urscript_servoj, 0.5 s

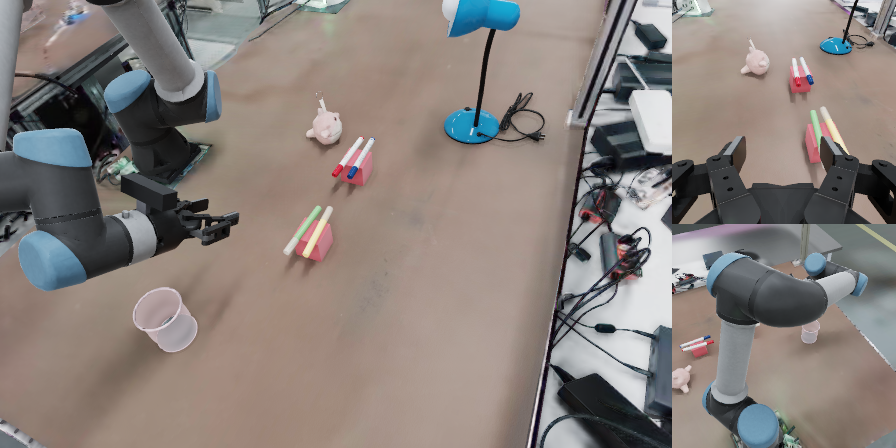R joints -242 -68 92 -61 -60 -160, 419 -241 209, 11 84 -53, 99 -13 0, 65. Camera 882 -603 762, -34 56 -76, 90 42 -11
servoj([-4.2212, -1.1806, 1.5990, -1.0719, -1.0548, -2.7842])
rq_move(59)

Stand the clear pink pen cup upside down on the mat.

servoj([-4.4272, -0.7855, 1.1592, -0.8269, -1.1655, -2.9544])
rq_move(0)
